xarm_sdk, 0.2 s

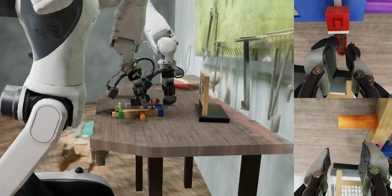R 308 -111 69, 30 1 -96, -5 100 0, 41. L 430 9 49, 6 0 -100, -5 100 0, 10. Camera 214 -1083 336, 10 97 -24, 99 -11 0
right.set_servo_cartesian([307.6, -110.5, 69.2, -179.9, 17.2, -177.2])
right.set_gripper_position(293)
left.set_servo_cartesian([430.1, 8.6, 48.9, 180.0, 3.5, -177.4])
left.set_gripper_position(68)

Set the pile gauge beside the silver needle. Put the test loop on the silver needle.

right.set_servo_cartesian([307.6, -110.6, 69.2, -179.9, 17.2, -177.1])
right.set_gripper_position(298)
left.set_servo_cartesian([429.8, 7.4, 47.5, 180.1, 4.0, -177.4])
left.set_gripper_position(0)
